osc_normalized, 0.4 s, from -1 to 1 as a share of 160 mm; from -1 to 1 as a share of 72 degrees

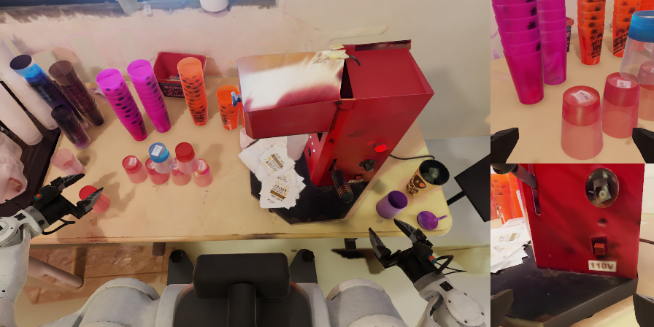R 249 -398 155, 89 37 -27, 37 -93 -4, 80. L 388 475 157, 77 -53 -36, -57 -82 -2, 79. Camera 1 -8 1015, 47 1 -88, 0 -100 -1

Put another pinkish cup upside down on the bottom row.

[0.000, 0.000, 0.000, 0.000, 0.000, 0.000, -1.00, -0.266, 0.289, -0.325, -0.055, -0.103, 0.122, -0.99]
